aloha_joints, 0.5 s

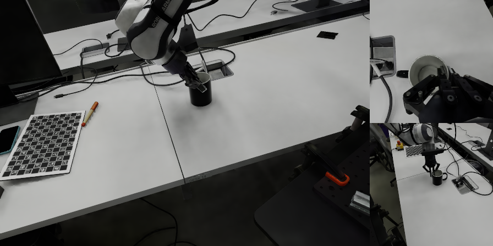R joints 14 56 3 -78 -27 105 -28, 605 78 81, -29 -51 -81, -87 50 0, 11. Camera 40 468 542, 66 -35 -67, -56 -82 -12
[0.248, 0.980, 0.058, -1.369, -0.480, 1.832, -0.495, 0.12]

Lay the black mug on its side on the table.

[0.243, 0.933, 0.065, -1.387, -0.475, 1.797, -0.512, 0.00]
